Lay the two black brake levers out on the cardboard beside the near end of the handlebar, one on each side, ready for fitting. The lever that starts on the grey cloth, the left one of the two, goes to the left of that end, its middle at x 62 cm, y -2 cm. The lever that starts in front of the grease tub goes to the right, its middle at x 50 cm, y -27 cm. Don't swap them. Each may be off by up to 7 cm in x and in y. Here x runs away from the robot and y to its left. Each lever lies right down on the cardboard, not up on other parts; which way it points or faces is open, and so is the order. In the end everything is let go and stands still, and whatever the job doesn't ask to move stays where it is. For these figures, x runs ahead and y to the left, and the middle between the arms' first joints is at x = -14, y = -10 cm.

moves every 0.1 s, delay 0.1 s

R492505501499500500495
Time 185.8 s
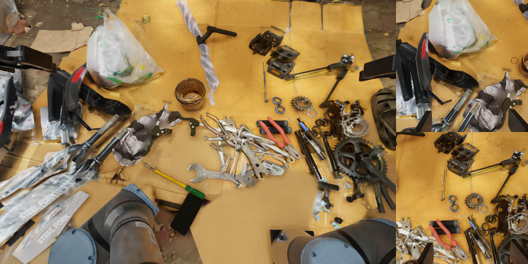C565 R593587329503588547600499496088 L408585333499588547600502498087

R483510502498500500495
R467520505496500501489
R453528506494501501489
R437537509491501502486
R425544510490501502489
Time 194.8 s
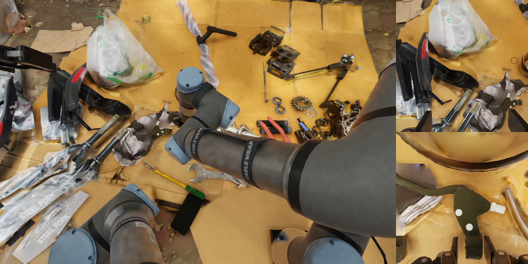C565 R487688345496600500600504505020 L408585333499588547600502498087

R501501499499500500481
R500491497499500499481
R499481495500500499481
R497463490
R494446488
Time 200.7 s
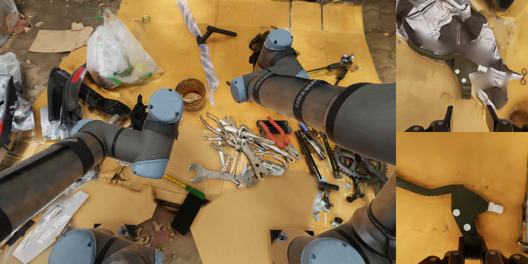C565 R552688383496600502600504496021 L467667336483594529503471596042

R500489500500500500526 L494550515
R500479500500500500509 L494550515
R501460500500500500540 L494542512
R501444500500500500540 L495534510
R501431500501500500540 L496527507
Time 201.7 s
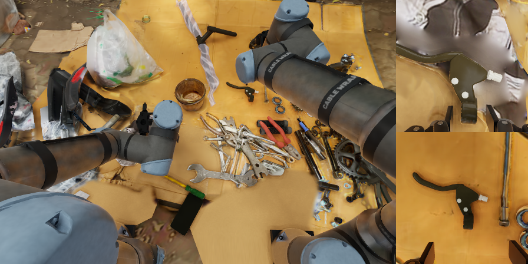C565 R553661383496600502600504496087 L464686342483594529503471596042

R500483500 L499505502500500499460
R500491500 L499502501
R499496501 L500501500499500500470
L500500500499500500481
L500492500499500500481
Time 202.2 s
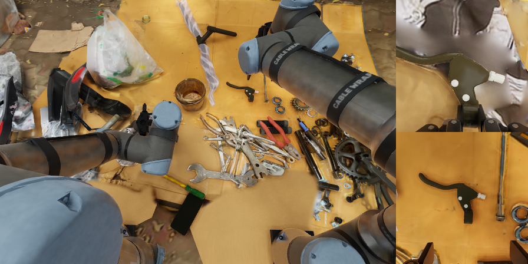C565 R553657383496600502600504496088 L464687343484594529503471596019

R500503500 L500483500500500500481
R500503500 L500467500
R500503500 L500453501
R500503499 L500450501
R500503499 L500451501
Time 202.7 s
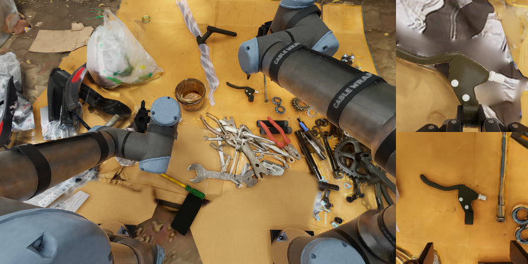C565 R553657383495600503600505496088 L464680342484594529503471596019

R500503499 L500463501
L500475501
L500485501
L500492501
L500496501
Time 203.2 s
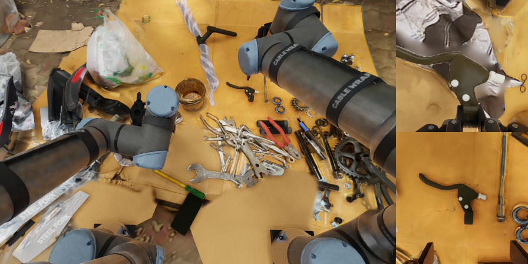C565 R553657383496600502600504496088 L464671342484594529503471596019

L500498501
hold
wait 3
L500491502
L500480504
L500469521498498498490
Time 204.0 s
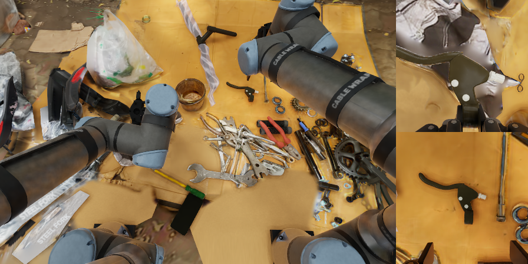C565 R553658383496600502600504496088 L464669343484594529503471596019

L500461538496495496490
L501467562494493493490
L502474581493491491490
L505485594492490490490
L507492602492489490490
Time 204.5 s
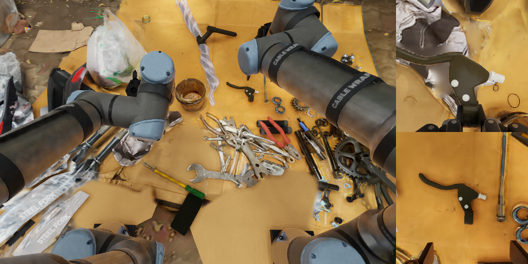C565 R553657383496600502600504496088 L464660359488596524495475597019

L512497606492489489490
L517500607492489489490
L523501607492489489490
L528502606492489489490
L534502605492489489490
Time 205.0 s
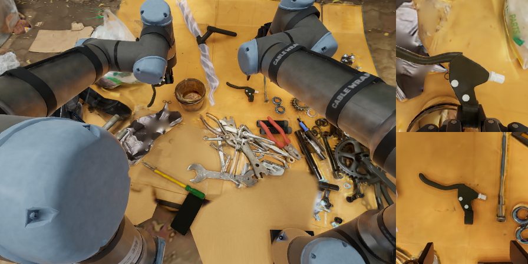C565 R553657383496600502600504496088 L468658392497599515482484597019

L538502604491488489490
L541507602491488489490
L543513600491488489490
L540532590491489489490
L537550580492489489490
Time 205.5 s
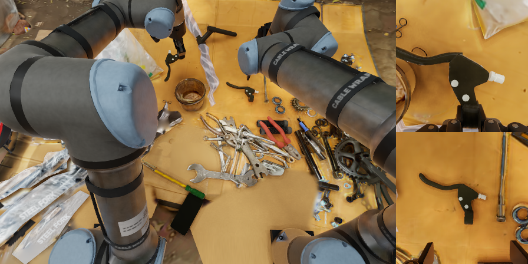C565 R553657383496600502600504496088 L479660424507600507469495595019

L528565559493491491490
L521574541495493493490
L513567524496495495490
L507558513498497497490
L503545506
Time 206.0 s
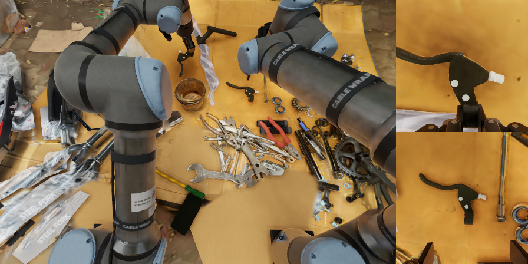C565 R553657383496600502600504496088 L486679438514599502461504592019

L502535503
L501524500
L501516499
L500510499
L500506499
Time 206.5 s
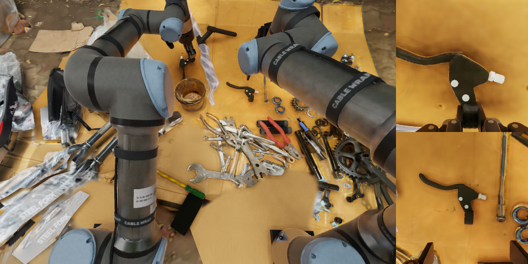C565 R553657383496600502600504496088 L486686439515599502460504592019

L500504499
L500503499
hold
hold
hold
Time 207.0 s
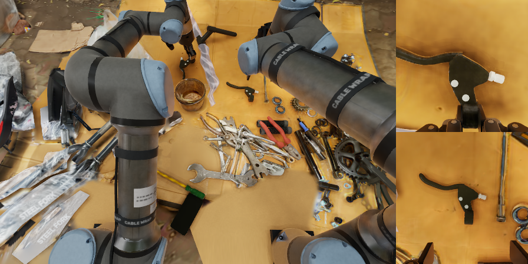C565 R553657383496600502600504496088 L486688439515599502460504592019

hold
hold
L500499500500500500527
L500499500500500500527
L500498500500500500527
L500498500500500500527
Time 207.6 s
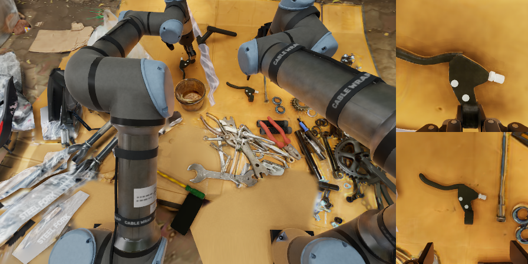C565 R553657383496600502600504496088 L486688439515599502460504592025

L499489500500500500521
L497479500500500500505
L495460500500500500540
L494443500500500500540
L495430500500500500540
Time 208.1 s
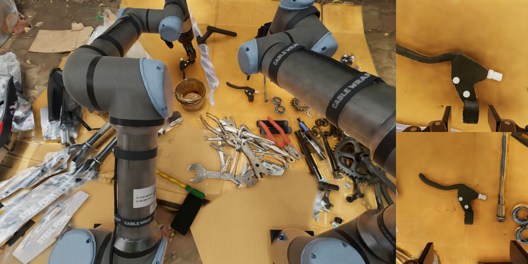C565 R553657383496600502600504496088 L486682439515599501460505592046

L496421500500500500540
L497427500501500500529
L498434501501500500513
L499453501
L500469501
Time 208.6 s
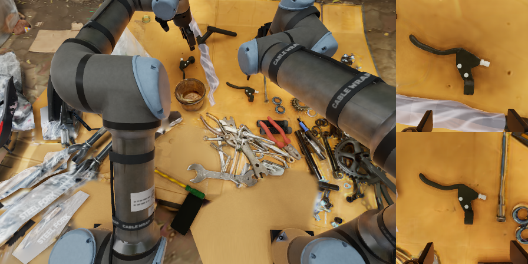C565 R553657383496600502600504496088 L485662439515599501460505592087

L500482501
L500490500
L500494500
L500498500
hold
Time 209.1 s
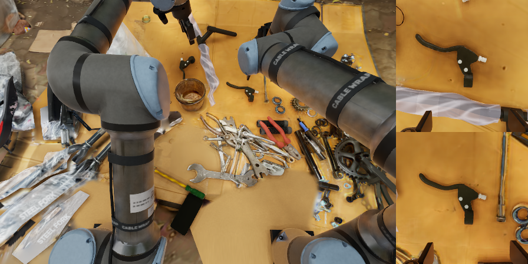C565 R553657383496600502600504496088 L485657439515599502460504592087

L500502500
L500503500
L500503500
L500503500
L500503500
hold
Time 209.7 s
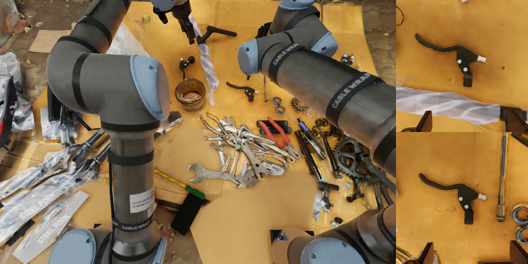C565 R553657383496600502600504496088 L485657439515599502460504592087

hold
hold
hold
hold
hold
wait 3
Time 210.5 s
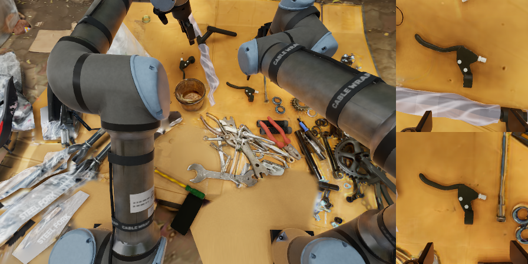C565 R553657383496600502600504496088 L485658439515599502460504592087

hold
hold
hold
hold
hold
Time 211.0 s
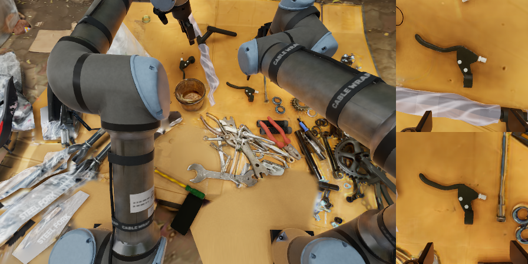C565 R553657383496600502600504496088 L485658439515599502460504592087

done
